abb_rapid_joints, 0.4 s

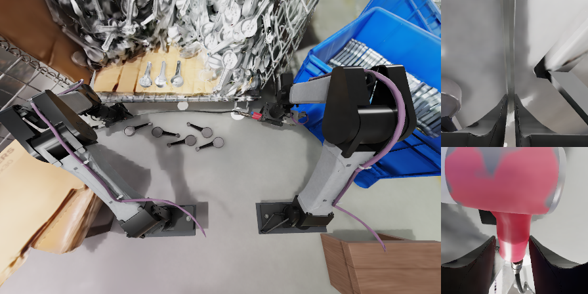R joints -1 126 72 -23 -1 106, 433 -190 31, 22 1 -98, -93 29 -21, 39. L joints 34 147 107 -33 5 -79, 466 479 18, 29 9 -95, 88 37 30, 8. Camera 74 11 641, 32 1 -95, -3 -100 -2
T_ROB_R: MoveAbsJ [-1.0,126.5,72.4,-23.4,-0.9,106.1], vmax, fine, tool0;
T_ROB_R: g_MoveTo 39.3;
T_ROB_L: MoveAbsJ [34.3,147.0,106.9,-33.2,5.1,-79.2], vmax, fine, tool0;
T_ROB_L: g_MoveTo 7.6;

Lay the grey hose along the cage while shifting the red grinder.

T_ROB_R: MoveAbsJ [-0.6,124.9,70.0,-23.8,0.2,98.5], vmax, fine, tool0;
T_ROB_R: g_MoveTo 0.0;
T_ROB_L: MoveAbsJ [34.2,147.0,106.9,-33.3,5.4,-79.0], vmax, fine, tool0;
T_ROB_L: g_MoveTo 0.0;
